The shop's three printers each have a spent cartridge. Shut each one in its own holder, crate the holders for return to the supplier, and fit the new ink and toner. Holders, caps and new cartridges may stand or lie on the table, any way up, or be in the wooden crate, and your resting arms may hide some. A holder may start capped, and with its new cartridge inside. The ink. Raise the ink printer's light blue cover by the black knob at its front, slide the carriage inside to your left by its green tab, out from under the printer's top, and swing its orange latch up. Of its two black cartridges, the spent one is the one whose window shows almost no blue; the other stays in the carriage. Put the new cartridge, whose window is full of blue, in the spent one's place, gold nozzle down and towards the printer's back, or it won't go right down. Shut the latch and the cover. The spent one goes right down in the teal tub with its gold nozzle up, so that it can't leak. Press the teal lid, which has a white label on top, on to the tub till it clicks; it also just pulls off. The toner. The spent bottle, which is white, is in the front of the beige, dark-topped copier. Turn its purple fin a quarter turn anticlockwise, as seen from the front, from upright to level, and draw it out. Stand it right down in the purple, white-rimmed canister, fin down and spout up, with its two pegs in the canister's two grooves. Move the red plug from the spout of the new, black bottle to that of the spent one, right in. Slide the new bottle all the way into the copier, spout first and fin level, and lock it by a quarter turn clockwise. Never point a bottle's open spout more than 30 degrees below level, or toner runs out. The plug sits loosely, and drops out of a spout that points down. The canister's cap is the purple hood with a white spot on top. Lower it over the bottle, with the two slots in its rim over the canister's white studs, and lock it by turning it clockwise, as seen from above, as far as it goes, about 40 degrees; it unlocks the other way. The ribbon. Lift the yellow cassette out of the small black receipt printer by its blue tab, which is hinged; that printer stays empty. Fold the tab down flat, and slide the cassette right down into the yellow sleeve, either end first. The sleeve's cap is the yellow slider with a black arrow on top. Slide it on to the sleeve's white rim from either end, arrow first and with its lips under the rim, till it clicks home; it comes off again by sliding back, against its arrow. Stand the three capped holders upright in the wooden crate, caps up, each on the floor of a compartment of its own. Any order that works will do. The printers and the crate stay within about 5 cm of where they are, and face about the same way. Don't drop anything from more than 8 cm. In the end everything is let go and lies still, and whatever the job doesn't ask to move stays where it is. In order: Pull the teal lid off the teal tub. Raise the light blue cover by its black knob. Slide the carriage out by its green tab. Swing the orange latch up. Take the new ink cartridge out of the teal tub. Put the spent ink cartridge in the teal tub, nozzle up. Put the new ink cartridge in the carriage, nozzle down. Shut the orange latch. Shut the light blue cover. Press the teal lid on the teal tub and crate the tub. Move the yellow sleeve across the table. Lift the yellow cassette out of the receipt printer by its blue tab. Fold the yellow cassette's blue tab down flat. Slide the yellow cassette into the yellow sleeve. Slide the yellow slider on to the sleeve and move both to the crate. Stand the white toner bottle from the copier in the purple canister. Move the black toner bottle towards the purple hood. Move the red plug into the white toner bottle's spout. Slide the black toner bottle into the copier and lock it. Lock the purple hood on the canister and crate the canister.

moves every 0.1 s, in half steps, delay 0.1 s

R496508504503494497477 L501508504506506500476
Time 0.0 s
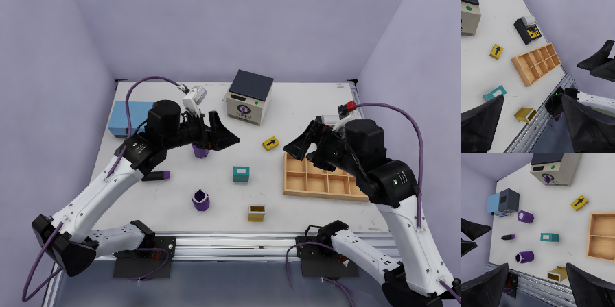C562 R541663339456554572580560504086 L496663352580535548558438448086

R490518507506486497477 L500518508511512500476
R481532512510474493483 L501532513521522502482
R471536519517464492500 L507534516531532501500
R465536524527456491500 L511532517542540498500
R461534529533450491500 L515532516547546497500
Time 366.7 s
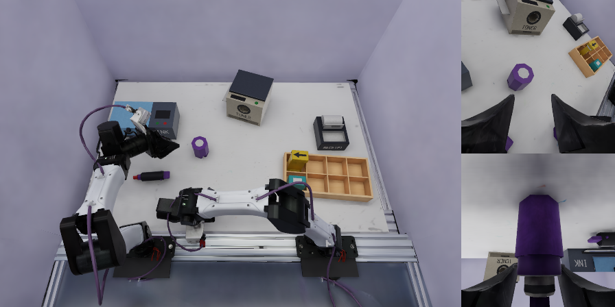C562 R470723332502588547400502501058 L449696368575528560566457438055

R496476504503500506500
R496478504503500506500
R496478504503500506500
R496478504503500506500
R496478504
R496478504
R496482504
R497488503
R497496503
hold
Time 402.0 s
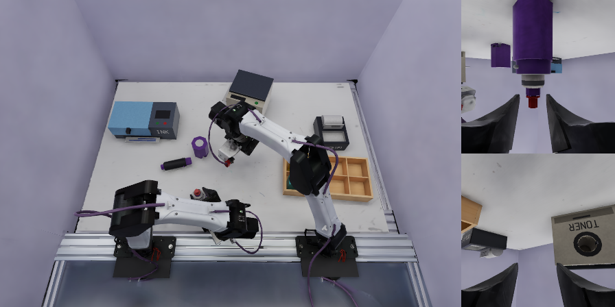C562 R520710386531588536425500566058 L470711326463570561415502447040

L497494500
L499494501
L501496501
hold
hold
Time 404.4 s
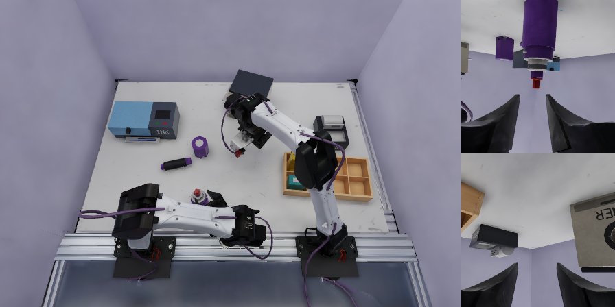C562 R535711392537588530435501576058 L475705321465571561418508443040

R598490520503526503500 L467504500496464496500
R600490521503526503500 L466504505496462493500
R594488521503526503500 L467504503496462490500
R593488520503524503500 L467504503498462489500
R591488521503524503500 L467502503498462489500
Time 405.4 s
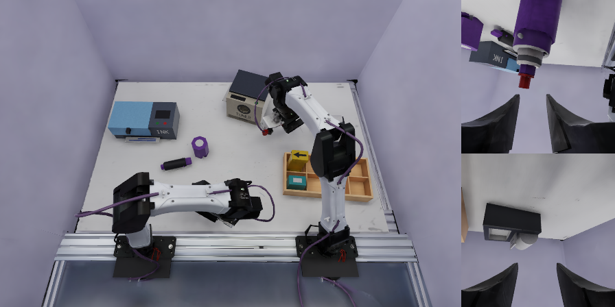C562 R567709401544587521460498592058 L465705326453576545452521415040

R500508494 L460504499502446479500
R500508494 L462506497502446479500
R500508494 L463506496502446479520
R500508494 L465508495501446480520
R499506496 L466508493503446480515
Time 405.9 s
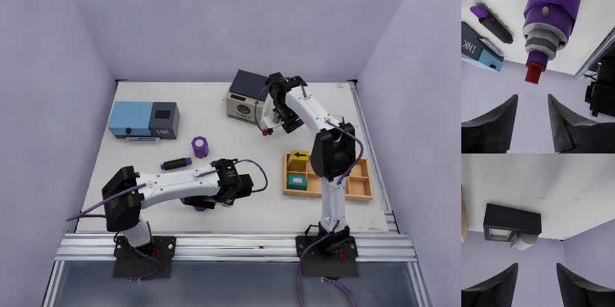C562 R567709401544587521460498592058 L457704328451581533485529406052

R497504497 L469508491503446480500
L472510491503446480500
L475512491503446480500
L478514491502446482500
L482516490502446482500
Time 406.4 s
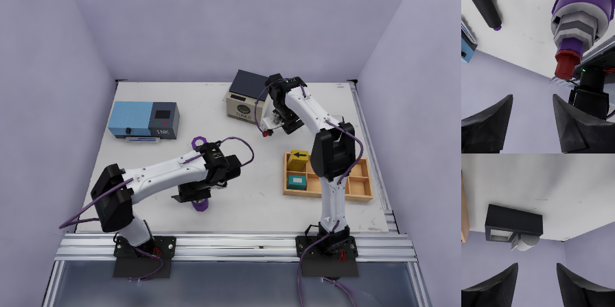C562 R567710400544587520460500592058 L451703330451585521519534408059

L488518490503446480500
L492518491503444480500
L495518494506444480500
L499520496506444480500
L504520499508444479500
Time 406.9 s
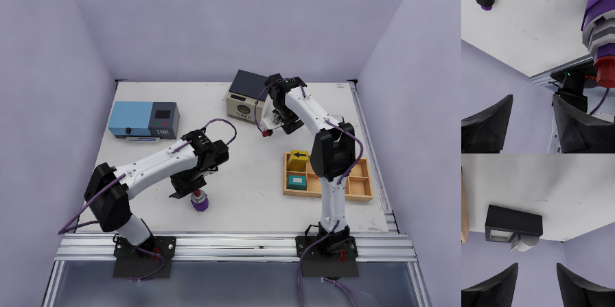C562 R567710400544588520460500591058 L446704330453588509550535421059

L507520502508444479500
L510520505508444479500
L513520507509444478500
L515520510509444478500
L518520513509444478500
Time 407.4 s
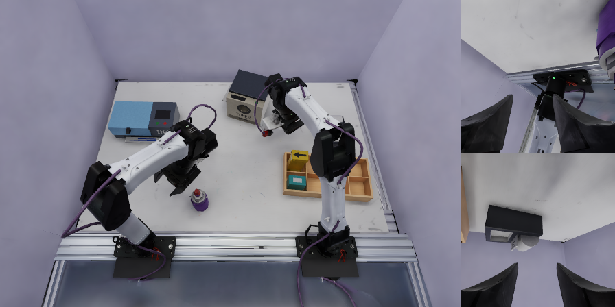C562 R567710400544588520460500591058 L444706330458591499575534444059

L518518516511442479500
L519518518511442479500
L518518519511442479500
L519518520509444480500
L518516525509444480500
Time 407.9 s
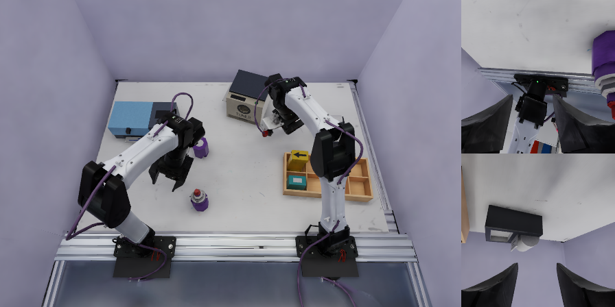C562 R567710400544588520460500591058 L442708333466594491592530475059

L518514525509444480500
L516516529510442482500
L516516529509442483500
L516514532509442483500
L513514534509444480500
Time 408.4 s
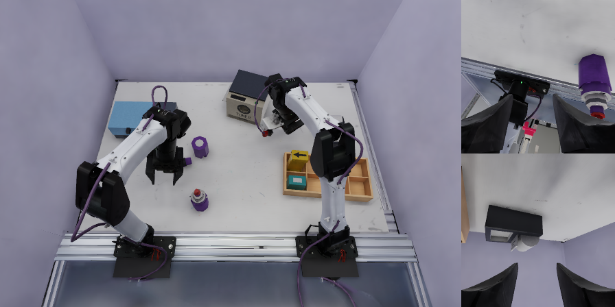C562 R567710400544588520460500591058 L441708336476596486596525509059

L512514536508444482500
L512514539508444482500
L510512540509444483500
L510514543509444483500
L507514543508442482500
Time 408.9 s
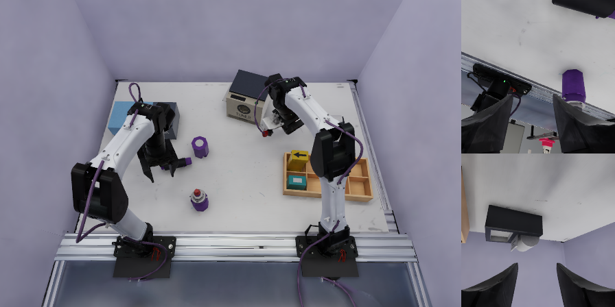C562 R567710400544588520460500591058 L439709340486598485589519542059

L504512545508442482500
L503510547508442482500
L501510548506444483500
L500510550506444483500
L497510549506444483500
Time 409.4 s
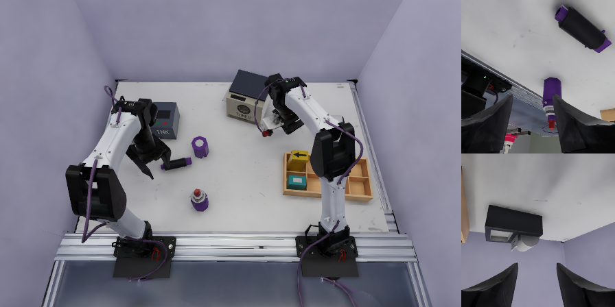C562 R567710400544588520460500591058 L436709346497599486570513571059

L493510551508444482500
L490508551509444483500
L489506552509444483500
L487506553508444482500
L487506553508444482500
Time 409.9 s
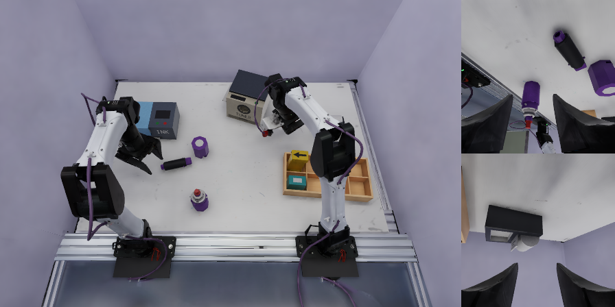C562 R567710400544588520460500591058 L431709351506599489542507590059

L486508555508444482500
L487514553508444482500
L489516552509444480500
L497526549509442480500
L504538545509442480500
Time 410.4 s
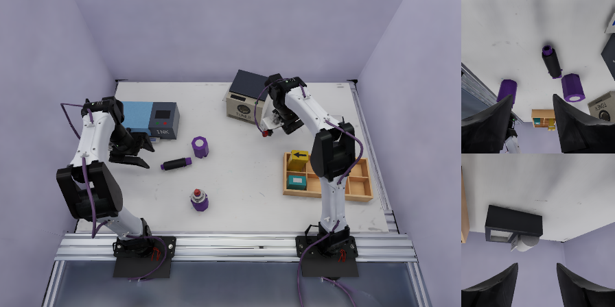C562 R567710400544588520460500591058 L426709357514599496510503599059

L529562533506448480500
L547572527506452480500
L552568526509460483500
L554558528512470486500
L550548533513478488500
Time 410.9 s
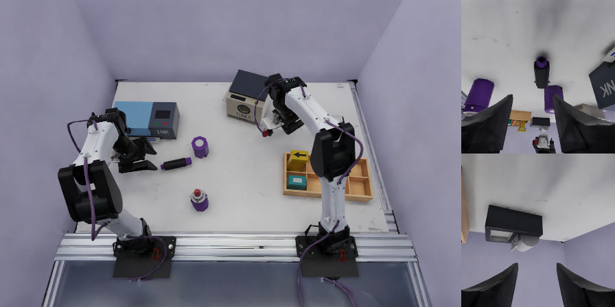C562 R567710400544588520460500591058 L429720358519598499481505598059

L543542528513484488500
L539536524510488488500
L535532519509492489500
L532526517507494490500
L531526512506496489500
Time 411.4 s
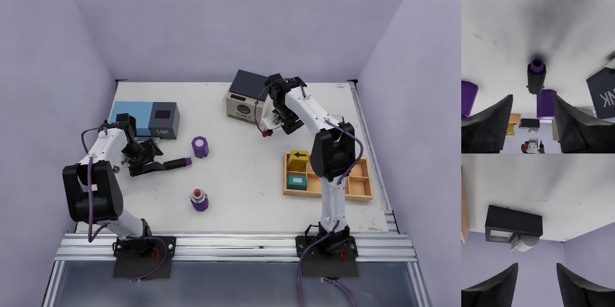C562 R567710400544588520460500591058 L433726361520598505472501596059

L531526507503498489500
L530528505503498489500
L532530502503498489500
L528526501502500490500
L525522501502500490500
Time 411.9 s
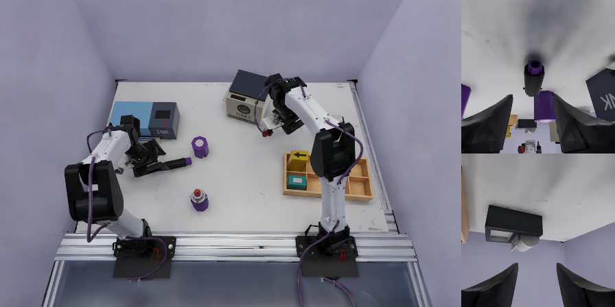C562 R567710400544588520460500591058 L435728362521598507469500595059

L521516502502502490500
L520516501502502490500
L521516499499502490500
L520516498499502490500
L519514496499502490500
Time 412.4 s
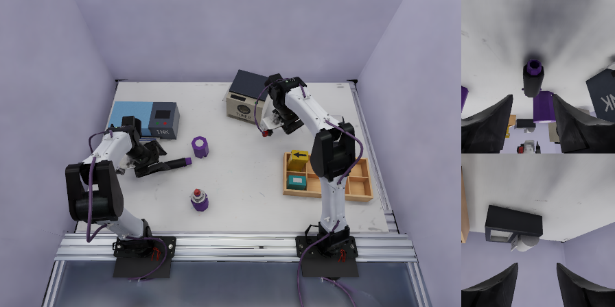C562 R567710400544588520460500591058 L436729363522597508469499595059

L514510498499502493500
L508506500
hold
hold
hold
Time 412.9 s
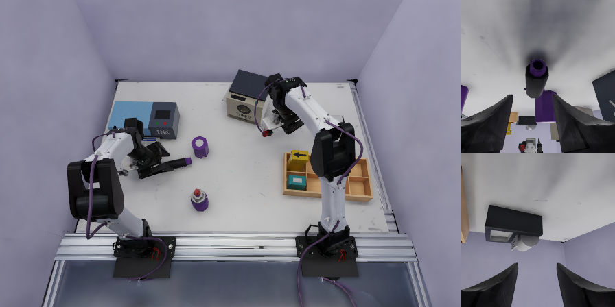C562 R567710400544588520460500591058 L438731363526596508470500595059

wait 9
L500504500
L503508503500502500500
L507514504
L510518505500504500500
L511518509
L511518509501504501500
L510518507501504501500
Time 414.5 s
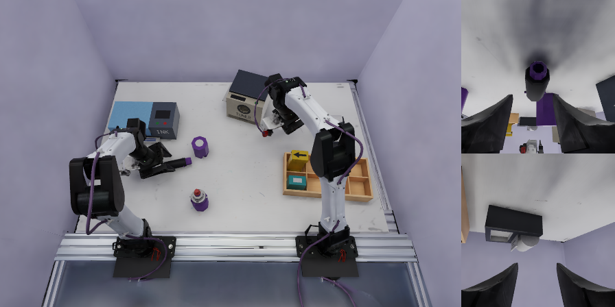C562 R567710400544588520460500591058 L440733363526596506471502596059

L510520507
L508520509504504502500
L508520509
L504516507
L504516507501504501500
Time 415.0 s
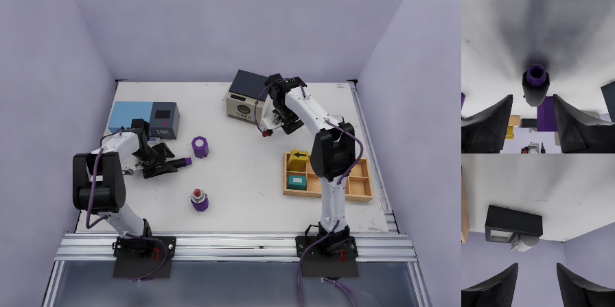C562 R567710400544588520460500591058 L442736364526596506474502596059

L505516509
L507520507
L510518510504504502500
L508516512504504502500
L505514509504504502500
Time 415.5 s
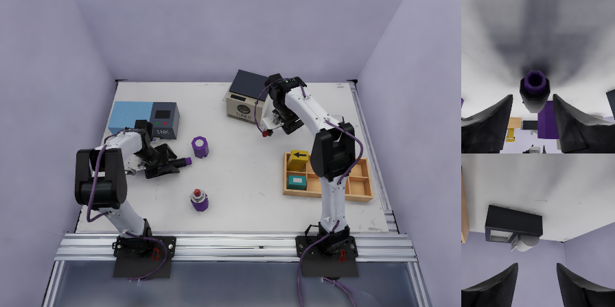C562 R567710400544588520460500591058 L443738364526596504475502597059

L503512506
L501506504
L500504503
L500504503
L500504503
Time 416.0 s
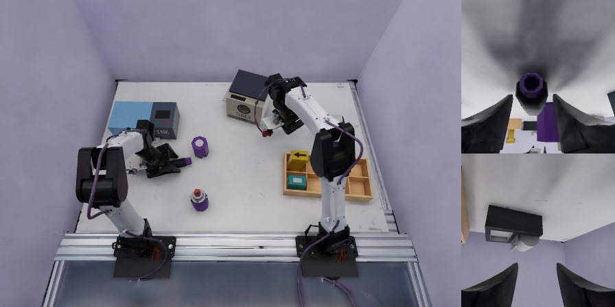C562 R567710400544588520460500591058 L444739365526596505476502597059

hold
hold
L499504499
hold
hold
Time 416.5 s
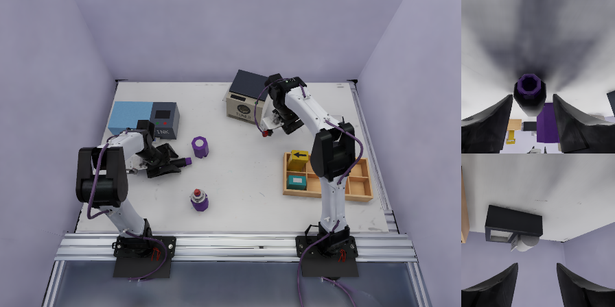C562 R567710400544588520460500591058 L444740366526596506477501597059

hold
hold
L499498499500500500460
L499498499500500500460
L499498499500500500460
L500498500500500500469
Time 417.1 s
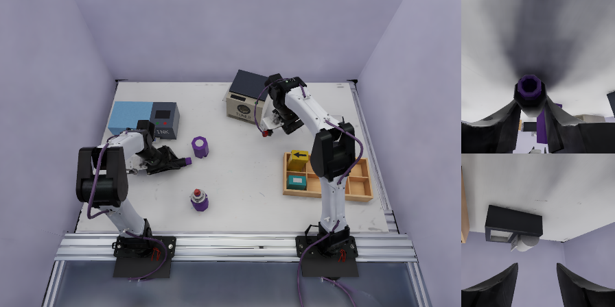C562 R567710400544588520460500591058 L444740366526597505477501597031

L500498500500500500469
L500498500500500500469
R489500497501500507500 L500480500
R479498492502500514500 L499462499
R462498486505502528500 L496438498504500499490
R451496480506502538500 L494414503509500497490
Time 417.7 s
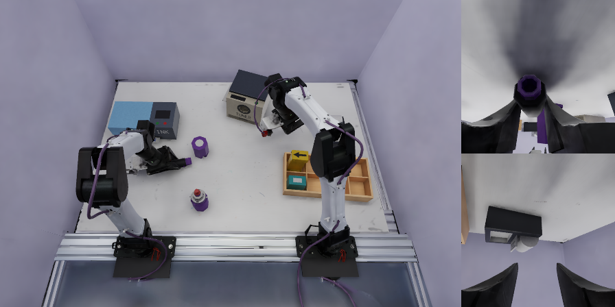C562 R565710400541589521459498591058 L444739364526597503477503597032

R440496477507504548500 L490398507521506496490
R433498475507504554500 L490394507530510497490
R424500475507504557500 L503400506521510513490
R422502475505504558500 L518406510509508527490
R419502478505504558500 L536410524505504537490
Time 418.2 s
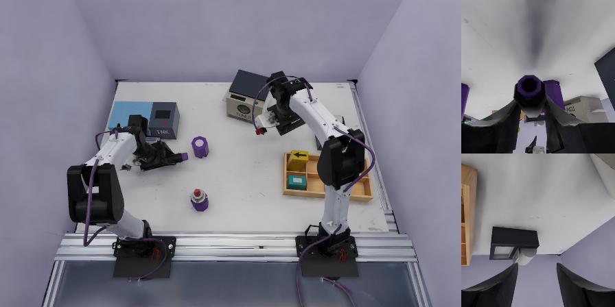C562 R557707395519595524462484591058 L443725364523596513480492598032

R420500479505504558500 L546414534504500543490
R435502487503504547500 L526440525502494534490
R438502490503504544500 L527470529504498521490
R438502490503504544500 L534490536508504509490
R441504487504502543500 L545492545511510500490
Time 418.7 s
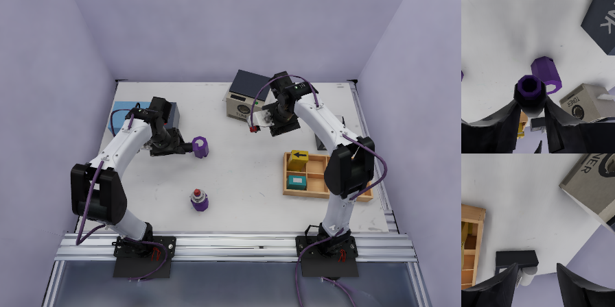C562 R547706392495596528470472591058 L453714369507599515489485598032

R435498487506502547500 L568486560520518489490
R431492488508502550500 L577480573527522482490
R435492495507502545500 L570478569529520481490
R431492494506502547500 L581476569530526477490
R427490495506502550500 L591474571533532474490
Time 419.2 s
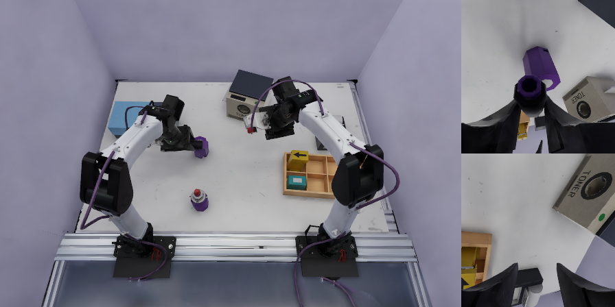C562 R539705388475592531478464591058 L462717374511598519498481598032

R437494494504502545500 L582472566530528477490
R431490491506500550500 L590470566532532475490
R425484494508500553500 L596466564535534473490
R434488497507500545500 L583464556532530475490
R427484495508500550500 L593464555533534474490
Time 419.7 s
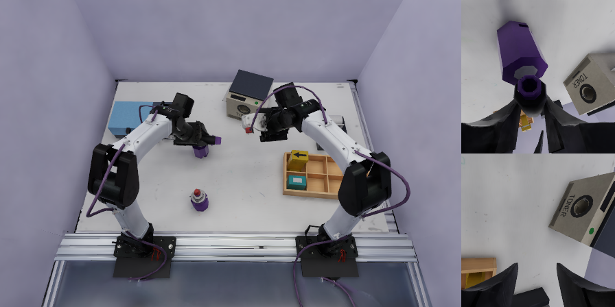C562 R531705384457584534489458590058 L475718381525593526511471595032

R422480496510500554500 L599462555536536471490
R436484497507500545500 L585460552532530475490
R428476496508500550500 L562458543527522480490
R422470499510500554500 L539456535522512485490
R414474490509498563500 L527454532520508486490
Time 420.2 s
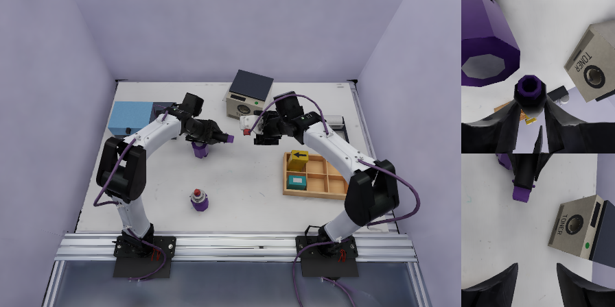C562 R522704381441571538500453588058 L486719385537589529522462590032

R413472489509498563500 L523456530517506489490
R428468499511498553500 L523458528517506489490
R435470509510496543500 L519462523513504490490
R441474517509496536500 L514476515510504493490
R449484515506496530500 L507490504
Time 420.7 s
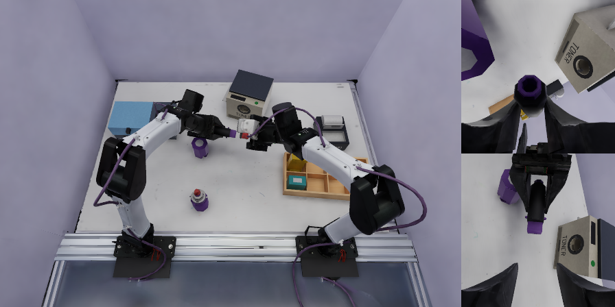C562 R512704378426554541513452587058 L488715388541585534522455586032

R453498511504494524500
R457510510502494520500
R462518509499494517500
R463522507498494516500
R466520507498494516500
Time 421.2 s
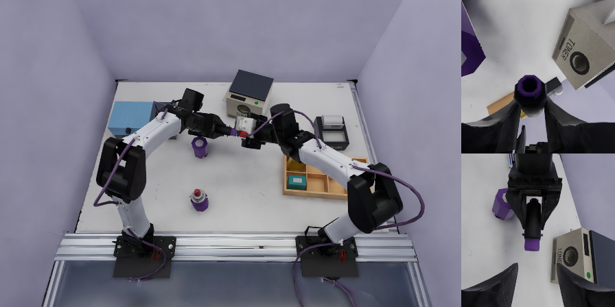C562 R507702380421545543518451585058 L489714389543584535522453585032

R469518508498494513500
R473516506498494510500
R477514505498494510500
R480514502498494507500
R483514502498496507500
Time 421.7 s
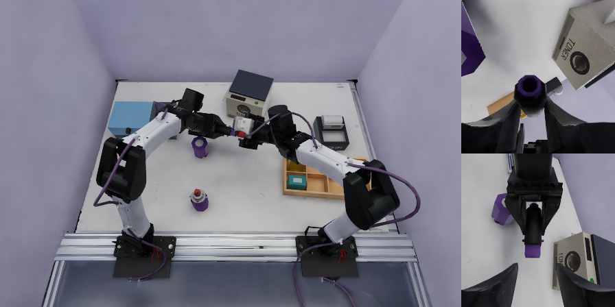C562 R504702381420542543520451585058 L489714389543584535522453585032

R484518501497496506500
R484518501497496506500
R487516501496496504500
R492510500
R494500500
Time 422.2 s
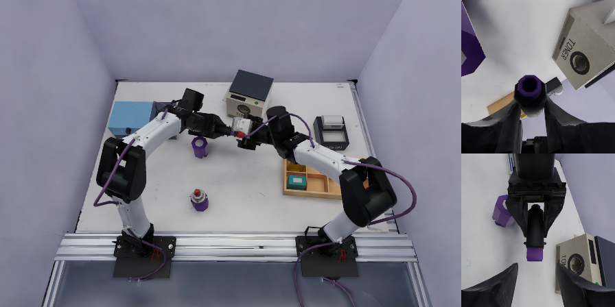C562 R503705381419541541520452586058 L489714389543584535522453585032

R497494500
hold
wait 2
R498504504
R496508507
R493512510
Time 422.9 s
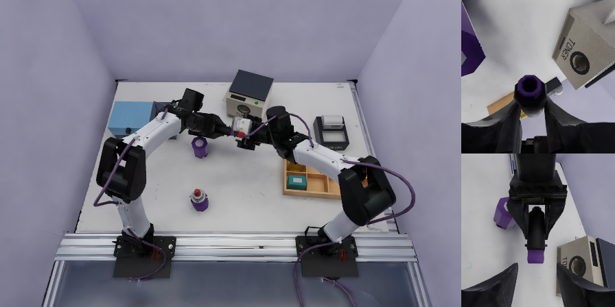C562 R502705381418540541520453586058 L489714389543584535522453585032

R490514512
R491508511
R490504512
R490500515504502502500
R488502517506504503500
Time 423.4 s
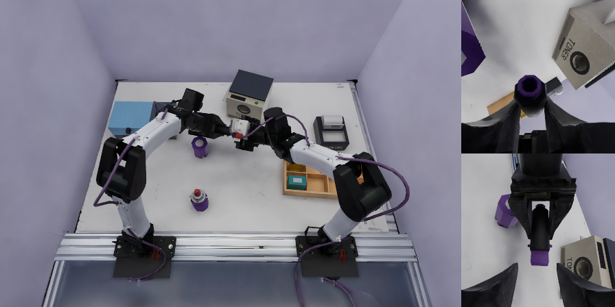C562 R501708381418541539519454587058 L489714389543584535522453585032

R488504519504504502500
R490502518506504500500
R491504520506506500500
R492502521506506500500
R492502524506506500500
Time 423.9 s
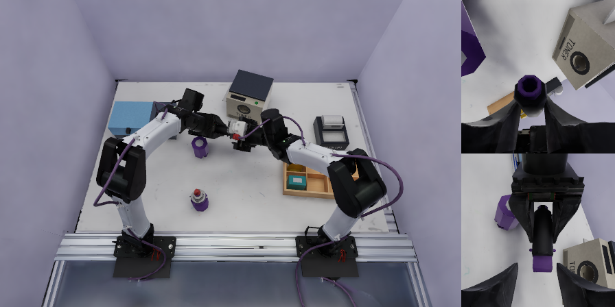C562 R499711382417540539518454587058 L489714389543584535522453585032

R492502524506506500500
R492500524506506500500
R494492522506506500500
R495486521506506500500
R498482521507506502500
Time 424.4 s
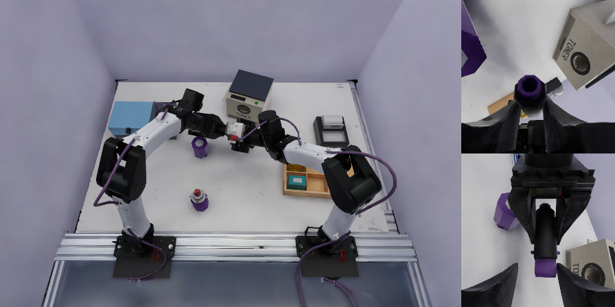C562 R497714383417541539518454587058 L489714389542584535522453586032

R498480521507506502500
R499480520507506502500
R499482520506506500500
R499484517506506500500
R500490511
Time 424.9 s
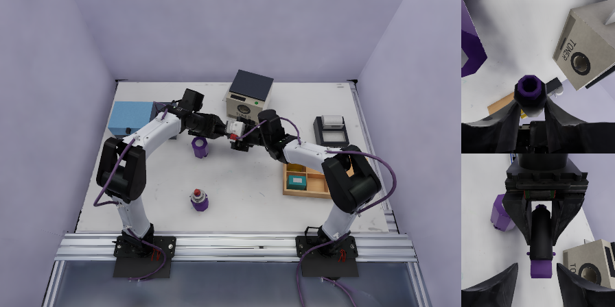C562 R497713384418540541520453586058 L489714389542584534523453586032

R501498504
hold
hold
hold
R499502499500498500460
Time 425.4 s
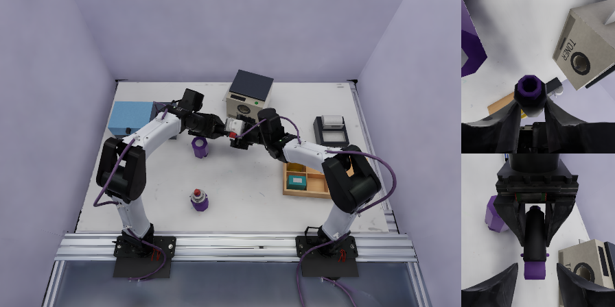C562 R497712386419539543521452585058 L489714389542584535523453586032

R499502499500498500460
R499502499500498500460
R500500500500500500473
R500500500500500500473
R500500500500500500473
